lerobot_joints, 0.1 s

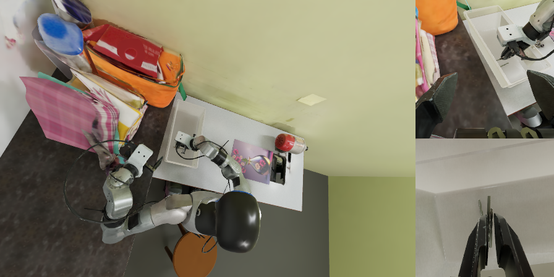R joints -86 10 56 39 34 62 34, 260 165 69, 1 48 -88, 100 -9 -4, 7. L joints 49 64 103 -34 -71 76 -54, 160 280 245, 73 -32 -60, -37 -93 4, 82. Camera 84 237 864, 29 -24 -93, 22 -92 31
{"right_j1.pos": -85.6, "right_j2.pos": 9.7, "right_j3.pos": 56.2, "right_j4.pos": 39.0, "right_j5.pos": 34.0, "right_j6.pos": 61.6, "right_j7.pos": 33.5, "right_grip.pos": 8, "left_j1.pos": 49.0, "left_j2.pos": 64.1, "left_j3.pos": 102.8, "left_j4.pos": -34.4, "left_j5.pos": -70.7, "left_j6.pos": 76.1, "left_j7.pos": -53.6, "left_grip.pos": 100}

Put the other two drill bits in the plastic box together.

{"right_j1.pos": -83.4, "right_j2.pos": 15.3, "right_j3.pos": 60.1, "right_j4.pos": 50.6, "right_j5.pos": 30.4, "right_j6.pos": 52.4, "right_j7.pos": 33.8, "right_grip.pos": 0, "left_j1.pos": 49.0, "left_j2.pos": 64.1, "left_j3.pos": 102.8, "left_j4.pos": -34.4, "left_j5.pos": -70.7, "left_j6.pos": 76.1, "left_j7.pos": -53.6, "left_grip.pos": 100}
